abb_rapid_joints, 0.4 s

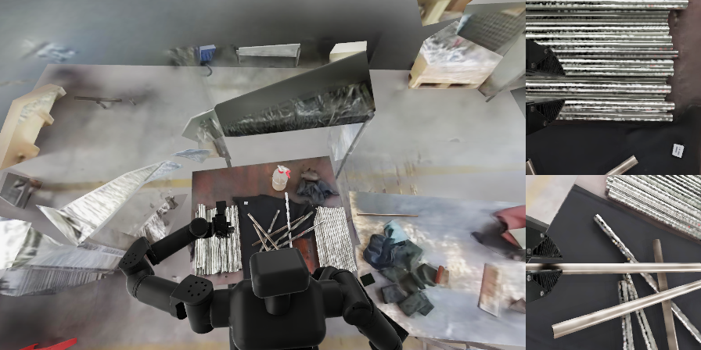R joints 42 -34 22 -148 -49 59 -29, 111 -47 50, 26 44 -86, 42 -85 -32, 14. L joints -51 65 -77 -122 139 27 74, 312 213 96, 9 1 -100, 6 -100 0, 28. Camera 61 35 1336, 42 -2 -91, -6 -100 0
T_ROB_R: MoveAbsJ [42.4,-34.1,21.7,-148.3,-49.5,58.9,-28.9], vmax, fine, tool0;
T_ROB_R: g_MoveTo 14.0;
T_ROB_L: MoveAbsJ [-50.9,64.9,-76.6,-122.2,138.9,27.2,74.2], vmax, fine, tool0;
T_ROB_L: g_MoveTo 27.5;

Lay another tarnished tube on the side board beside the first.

T_ROB_R: MoveAbsJ [38.8,-20.9,10.4,-154.5,-70.4,81.4,-44.8], vmax, fine, tool0;
T_ROB_R: g_MoveTo 0.0;
T_ROB_L: g_MoveTo 27.3;
